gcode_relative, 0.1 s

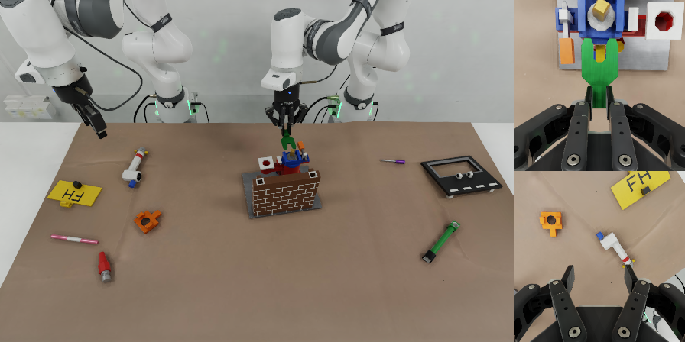R 481 -463 296, 0 -1 -100, -70 -72 1, 66. L 366 58 174, 27 5 -96, 17 -98 0, 18. Camera 1058 -40 876, -60 1 -80, 0 100 1

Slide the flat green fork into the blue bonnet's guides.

T2 G91 G1 X1.5 Y0.2 Z0.0 A0.0 B0.0 C0.0 S0.0
